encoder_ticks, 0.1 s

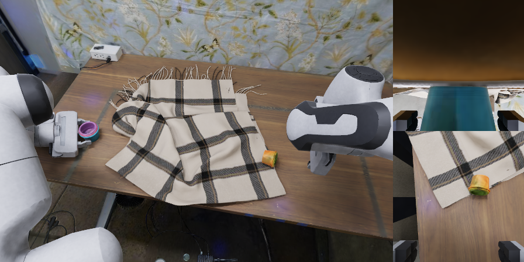R joints 15 -8 -17 -150 -4 142 -39, 429 -260 203, 0 0 -100, 100 -8 0, 78. L joints 33 55 15 -98 -74 85 21, 498 506 32, 42 -87 -26, 90 43 -1, 78. Camera -6 -2 807, 60 10 -80, 17 -99 0
2216,1961,1857,344,2006,3667,1607,78,2428,2673,2215,936,1205,3020,2286,78

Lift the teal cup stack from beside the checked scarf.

2216,1961,1857,344,2006,3667,1607,78,2430,2680,2214,944,1206,3018,2286,78
